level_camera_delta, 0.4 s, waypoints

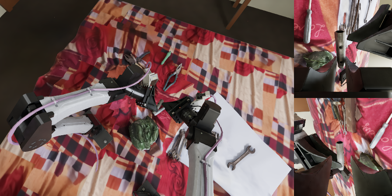R 93 603 150, -42 55 72, 46 82 -36, 40. L 39 618 144, 82 55 -19, 47 -82 -33, 17. Camera 756, 0 95 30, 100 0 0

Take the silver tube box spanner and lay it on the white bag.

R481513514501501500501 L500500500500500500483
